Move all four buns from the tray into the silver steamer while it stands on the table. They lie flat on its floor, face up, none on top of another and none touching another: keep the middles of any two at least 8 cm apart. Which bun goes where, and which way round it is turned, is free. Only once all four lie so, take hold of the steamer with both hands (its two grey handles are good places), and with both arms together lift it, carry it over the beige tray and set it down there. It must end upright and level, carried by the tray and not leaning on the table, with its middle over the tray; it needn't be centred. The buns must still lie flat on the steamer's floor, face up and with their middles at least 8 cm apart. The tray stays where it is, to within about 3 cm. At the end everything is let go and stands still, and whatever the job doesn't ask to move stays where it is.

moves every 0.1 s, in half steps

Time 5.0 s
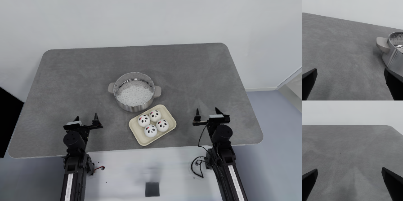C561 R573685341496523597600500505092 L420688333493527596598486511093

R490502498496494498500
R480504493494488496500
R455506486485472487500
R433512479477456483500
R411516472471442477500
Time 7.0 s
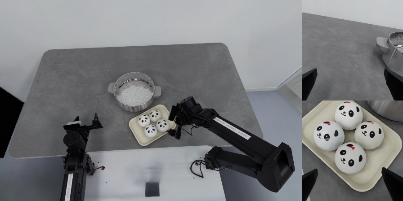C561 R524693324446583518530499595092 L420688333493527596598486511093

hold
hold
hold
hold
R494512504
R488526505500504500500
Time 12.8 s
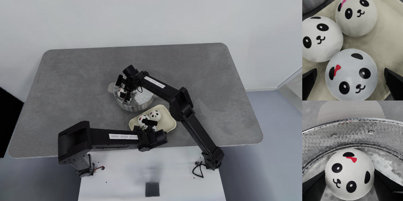C561 R459709378445583511521502598060 L501709319510582557598502480093

R498502502502502498516 L502504498496500498460
R500502504502502498516 L502504498496500498460
R500504502500502498512 L502504498498500498461
R500504502 L500502498498500500480
R510488498 L500482498498500500481
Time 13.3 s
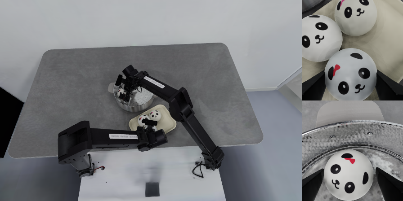C561 R459709378445583511522501598074 L502710319510582556598501480060

R518470495 L500464496500500500481
R556426491 L486420505500504500481
R586386492 L471386513502510500490
R625382490504502502500 L442388541502522500490
R647402481502502500500 L419410562500534504490
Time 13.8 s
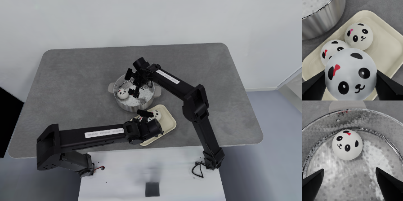C561 R477691375447584512524501597074 L495690324516582555596499473060

R648444459500502498517 L412448590500544506490
R637466444500502498517 L423472603500554504490
R612482423500500498510 L447492616502560502490
R592486410502500500500 L470490623504564498490
R569502397502500500500 L498490632504564498490
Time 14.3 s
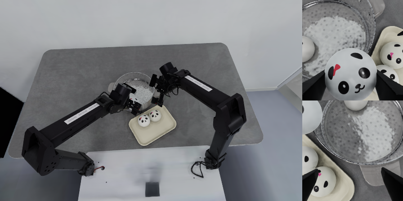C561 R507687358451586512527502596091 L479686352532584543581500441060

R553516392502502500500 L514492635504562498490
R532526405 L527496615504556498490
R517526423504504500500 L530498593502552498490
R506514458504504500500 L529496561500538498490
R501502480 L522498539500526498490
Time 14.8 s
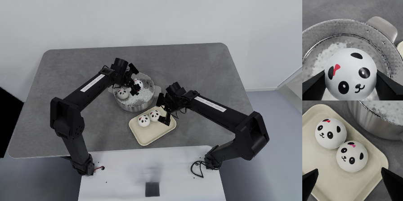C561 R514694339453587512528502596091 L483685376546583531556500417060

R500492498504502502500 L513498513498516498490
R500490500 L508498502498508498490
R498490502 L504498498
R498492502 L506498498
R500492502 L506498498
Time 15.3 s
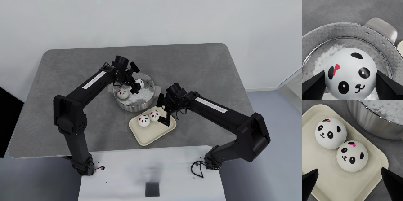C561 R514694338453587513529501596091 L484686378547584528552500415060

R500494502 L506498498
R500496502 L504498498
hold
hold
hold
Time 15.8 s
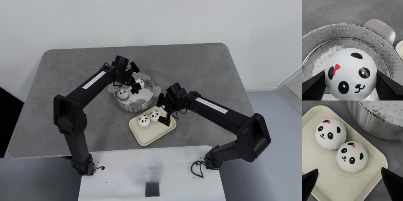C561 R514693338452587513529501596091 L484685377548583528551499414060

R494512504 L508516504
R488526505 L516530511
R480554509 L529560519
R473570511 L537580526
R473568511 L537584526502500500490
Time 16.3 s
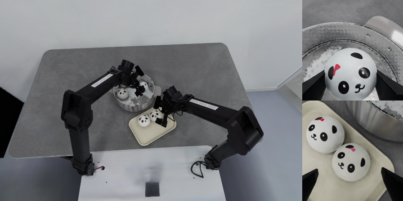C561 R511703340453587513528501596091 L490697380549584526550498413060

R475554511 L533574527
R482536509 L525554525
R488524505 L521542521
R494514502 L513526517
R498508500 L507518514
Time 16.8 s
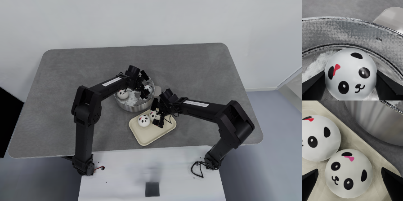C561 R507709342452586514529500596091 L495709383549583526549498413060

R500506498 L502508510
R500506498 L500504508
R500506498500500500460 L498502504502498500517
R500506498500500500460 L498502504502498500517
R500504498500500500462 L498502504502498502513
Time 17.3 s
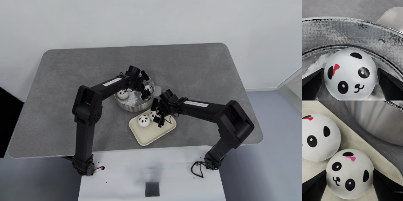C561 R507710342452586514529500596060 L496710384549583527549499413075

R500502498500500500480 L498500504
R502482498500500500481 L490484498
R502464498500500500481 L482468493
R511420517500506500490 L453428468498492500500
R521390533498512500490 L428396447498488502500
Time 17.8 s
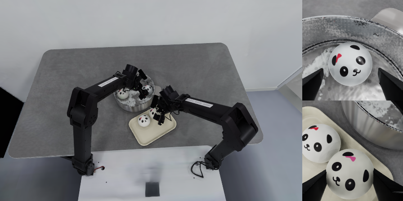C561 R508700344451586516531500595060 L491702380548583528552499414076

R533392572498528500490 L412394412494474504500
R538416596496538498490 L409412386492462506500
R525456617496552496490 L432452367488448509517
R507482622496558498490 L458474364486440509517
R471500611496562500490 L502498368486436509510
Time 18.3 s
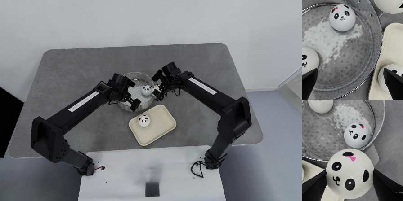C561 R511685370460586532562499579060 L477686352532588535576498436091

R449502602498564500490 L525506379486432509500
R414502578500566502490 L547522398488434509500
R397504563500566502490 L552534416490436510500
R394504539498562502490 L542532446494448508500
R405506524498558500490 L530522465498460504500
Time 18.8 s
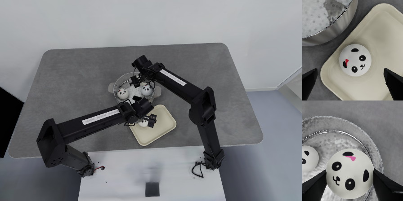C561 R486684386477585548590500543060 L490692331511593536596500471092

R440508509496544498490 L511506488502476502500
R466510502496530496490 L500500498502488502500
R494508502498518496490 L492498504504494502500
R508508504500510496490 L492498504
R508506502500504496490 L494498504
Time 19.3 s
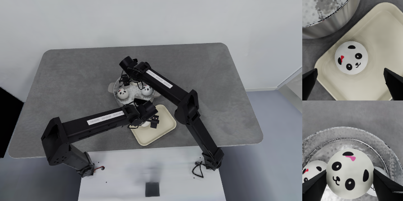C561 R479685387485586550596501528060 L491694330508593536598500478092

R506504502 L496494506
R506504502 L496496504
R506506502 L496498502
R504506502
R502504502
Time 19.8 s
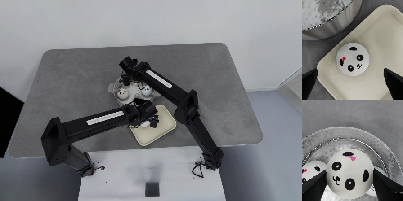C561 R479685387487586550596499527060 L491693330507592538598501479092

hold
hold
hold
R500514508 L502512502
R495530514 L504526506500498500500
R489560526 L507550514500496500500
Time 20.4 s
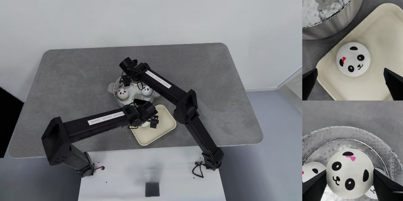C561 R479689388487586550596499527060 L490696330507592537598501479092

R484580533498498500490 L509570518500494500500
R484580535 L511568519
R485570531 L511556517
R485548525 L509536514
R483538519 L508524510
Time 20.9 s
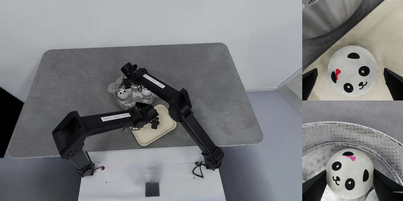C561 R477706395488587549597498526060 L492708333506592538598501482092

R485526511 L506512506
R490518510 L502508502
R494508504 L502506502
R494502502 L502506502
R494500500500496502516 L502506502498500500460
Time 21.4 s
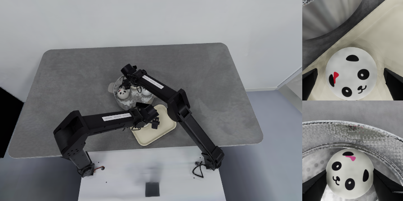C561 R476709397488586549596498526061 L492709334506592538598501482086

R494500500498496502516 L502504502500500500460
R496500500498498502513 L502502500500500500462
L502502500500500500480
R500486490 L502502498500500500481
R503470482 L502500498500500500481
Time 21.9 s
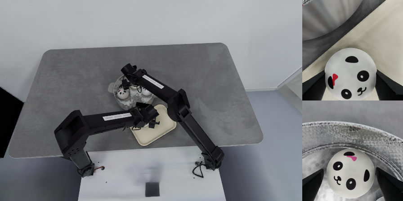C561 R477709396488587548596499527075 L492710334506592538598501482060

R520424461500502500500 L500482498
R534382445502504502500 L500462498
R569374437502512502500 L498420494
R599394434502520502500 L496388492
R627434438498526500500 L476394495496496502490
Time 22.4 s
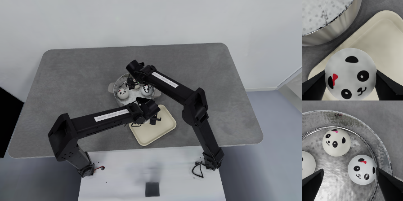C561 R491688381491588547598499521075 L493694334507592539598500482060

R640456448500528502500 L454416500494494504490
R644468454500530502500 L421456520486486503490
R640470456502530502500 L402478540482482501490
R626472460502528502500 L411494568478478501490
R616474463502528502500 L430496587478476501490
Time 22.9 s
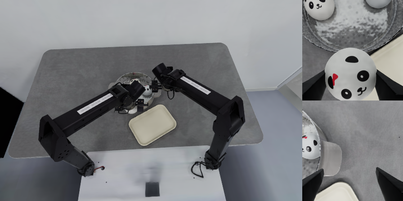C561 R524682370502589546600499499075 L476685345501596529600500497060

R589478472502522502500 L474502599476476499490
R569482477500518500500 L500506600474476501490
R537488488500510500500 L522506581478480499490
R518490493502506500500 L525504561480482499490
R506490498 L519502531486488499490
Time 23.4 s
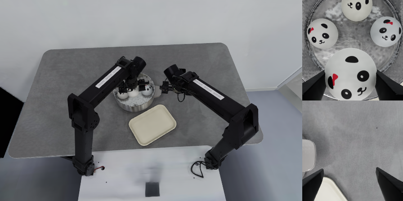C561 R535681366506589544599499489075 L478686368498599516599500513060

R504488500 L508504510490492502490
R502488502 L500502496494496502490
R502488502 L498502496
R504488502 L498502496
R502488502 L498502496
